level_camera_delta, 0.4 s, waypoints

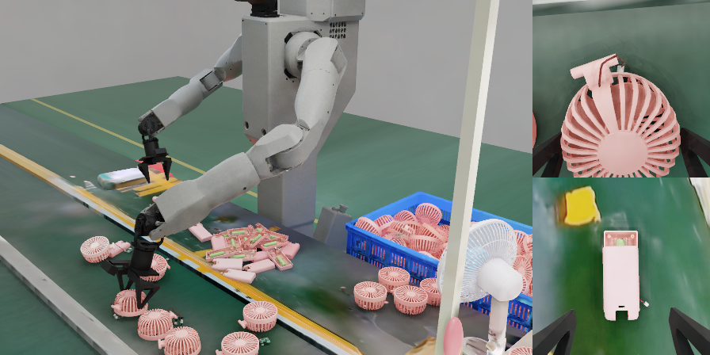R -420 789 2148, 21 89 -40, -87 -1 -50, 73. L -365 859 1399, -26 95 -20, -63 -1 78, 89. Base. Head 21 62. Camera 895, 0 34 94, 100 0 0

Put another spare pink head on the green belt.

R500500500500500500501 L521447509500499501501
